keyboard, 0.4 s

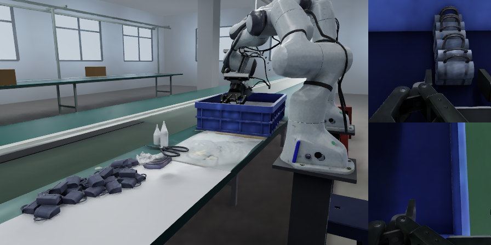R 306 110 1769, -21 89 -41, -90 0 44, 88. L 233 232 1379, -36 57 -74, -90 1 44, 58. Camera 335, 0 22 98, 100 0 0

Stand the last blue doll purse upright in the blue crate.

R> x1 L> d7 r20 w13 z8
